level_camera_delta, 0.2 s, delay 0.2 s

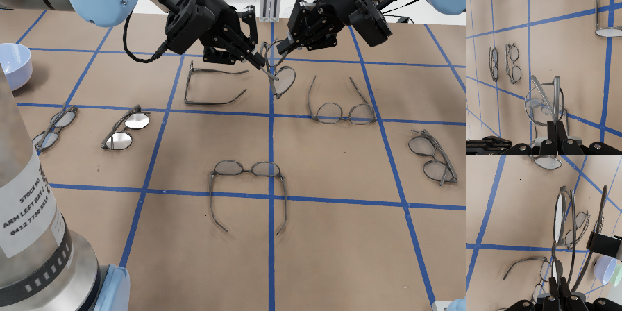R 101 384 657, -73 68 3, -66 -69 -28, 4. L 48 380 606, 73 68 -1, -68 73 3, 3. Camera 572, 1 72 70, 100 -1 0

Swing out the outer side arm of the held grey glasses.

R500500500541461498496 L477462508459526506497
